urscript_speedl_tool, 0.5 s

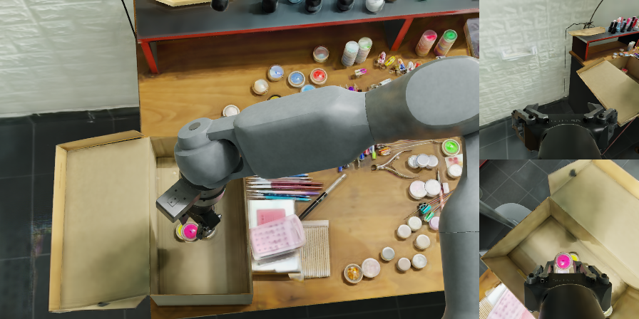R -92 1094 231, -16 97 -18, -73 1 68, 37. L -561 935 101, 23 59 78, 96 1 -29, 102. Camera 1201, 0 95 32, 100 0 0

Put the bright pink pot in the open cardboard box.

speedl(in_tool([0.024, -0.001, 0.101, -0.02, 0.00, -0.01]), a=5) # right
rq_move(181) # right
speedl(in_tool([0.000, 0.000, 0.000, 0.00, 0.00, 0.00]), a=5) # left
rq_move(0) # left
